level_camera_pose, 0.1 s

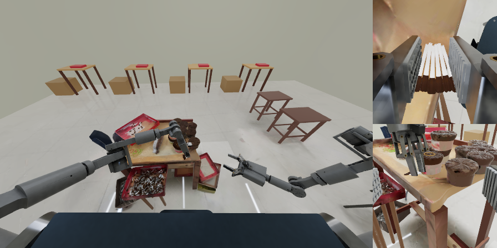R 246 586 338, -81 14 57, 57 0 82, 78. L 13 688 442, 26 97 5, 29 -3 -96, 23. Base. Camera 745, 0 66 75, 100 0 0
R561646334419514557557500582078 L503672360526597505529497404023 B500500500

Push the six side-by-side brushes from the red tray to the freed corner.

R562646334419514557557500582081 L506673362526596505529498404020
